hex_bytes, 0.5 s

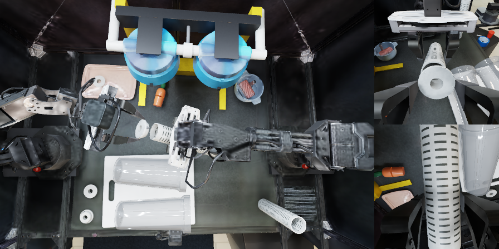R -6 595 46, -21 98 5, -25 0 -97, 48. L -99 524 65, 80 57 -20, -24 0 -97, 50. Camera 856, 5 99 14, 100 -5 0

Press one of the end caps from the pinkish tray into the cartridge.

8008008008008008008147DE7E788A81380B81A6CC
